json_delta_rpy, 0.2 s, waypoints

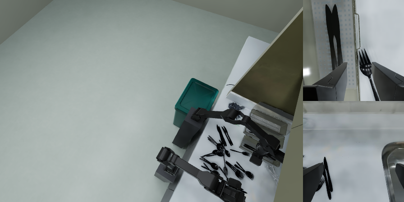R 353 -229 282, 78 -1 -63, -1 -100 0, 85. L 454 156 101, 20 10 -98, -6 -99 -11, 27. Camera -63 -363 1263, -23 37 -90, 85 52 0

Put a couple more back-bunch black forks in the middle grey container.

{"right": {"position": {"x": 0.0, "y": 0.0, "z": 0.2}, "rotation": {"roll": 0.0, "pitch": -0.1, "yaw": 0.0}}, "left": {"position": {"x": -15.2, "y": -67.8, "z": -6.5}, "rotation": {"roll": -3.2, "pitch": 0.8, "yaw": -3.9}, "grip": 0.33}}
